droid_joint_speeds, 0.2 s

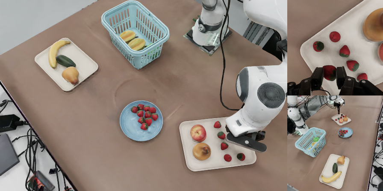R joints 39 23 10 -115 5 140 22, 383 487 98, -7 13 -99, 41 -90 -14, 24. Camera 839 410 966, -31 -34 -89, -74 67 0

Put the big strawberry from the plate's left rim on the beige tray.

[0.15, 0.10, -0.08, 0.00, -0.02, 0.16, 0.33, 1.00]
